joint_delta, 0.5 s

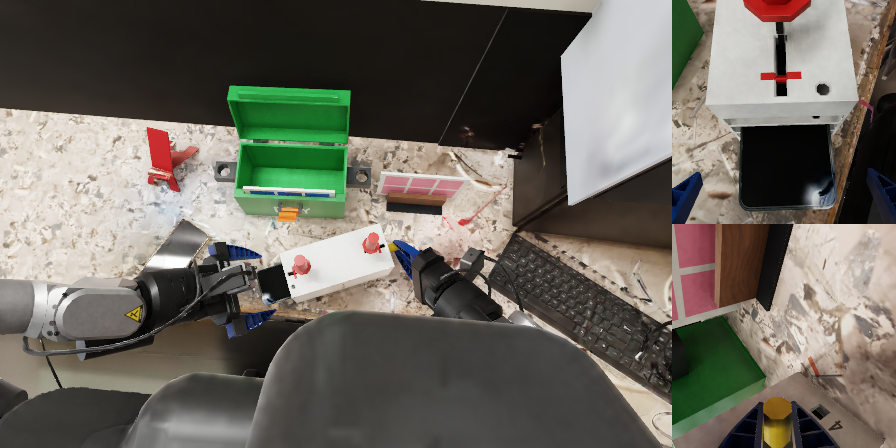R joints 5 -45 42 -112 -6 15 29, 311 -87 63, 64 52 -57, -55 -22 -81, 16. L joints -49 85 -106 -123 -72 9 -25, 217 165 91, 25 -64 -73, -93 -37 0, 102. Camera 125 17 914, 26 2 -97, 8 -100 0

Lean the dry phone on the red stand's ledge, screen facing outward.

R500500500500500500500484 L468453460522564530547501
